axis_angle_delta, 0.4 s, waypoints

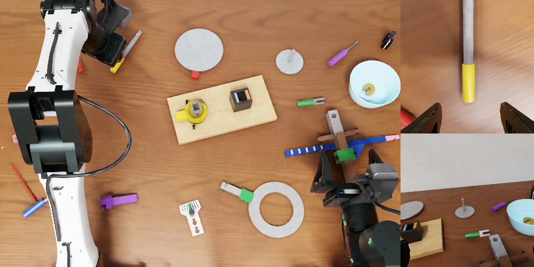R 244 -237 181, 99 5 -9, 4 -99 -11, 93. L 525 253 71, 21 -13 -97, -47 -88 1, 46. Camera 35 35 898, 33 1 -94, 1 -100 0

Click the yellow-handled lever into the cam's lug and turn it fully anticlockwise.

right position: 0.0 0.0 0.0; rotation: 0.12 -0.98 -0.12 0.1
left position: -0.1 0.2 -0.2; rotation: 0.61 0.00 0.79 0.6; gripper: 4.6
